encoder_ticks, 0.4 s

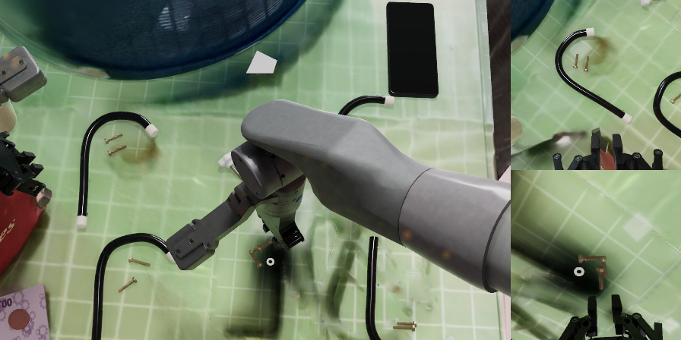R joints 96 2 -125 -67 33 16 59, 452 18 39, 0 0 -100, 78 62 0, 14. L joints -114 66 128 -87 -63 36 -42, 482 326 153, 31 -36 -88, -76 -66 0, 13. Camera 148 25 965, 39 2 -92, 6 -100 0
3144,2071,628,1290,2418,2235,2725,14,754,2800,3501,1058,1329,2453,1570,13

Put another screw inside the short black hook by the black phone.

3092,2059,629,1325,2385,2230,2712,13,754,2800,3501,1058,1329,2453,1570,13
